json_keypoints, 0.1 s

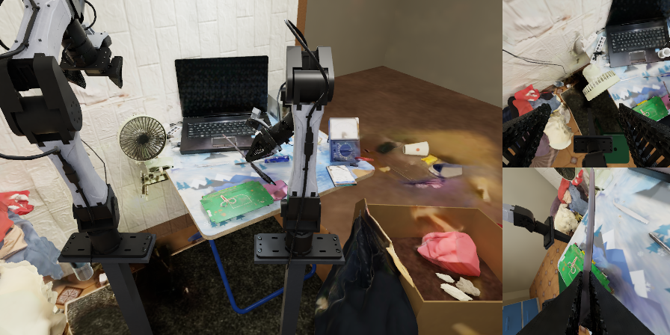R 263 -111 96, -24 77 -59, 74 -25 -63, 12. L 275 270 317, 47 0 -88, 0 -100 0, 94. Camera -518 -122 625, 81 1 -59, 1 -100 0
{"right": {"points": [292.0, -202.9, 167.6, 251.6, -106.7, 106.2, 274.8, -114.7, 86.5]}, "left": {"points": [218.5, 270.0, 423.0, 275.0, 213.3, 316.9, 275.1, 327.3, 317.3]}}

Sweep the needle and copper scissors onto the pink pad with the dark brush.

{"right": {"points": [268.0, -165.0, 188.0, 231.9, -68.4, 125.7, 245.4, -74.2, 112.1]}, "left": {"points": [218.4, 270.0, 423.1, 274.9, 213.3, 317.0, 275.0, 327.3, 317.4]}}
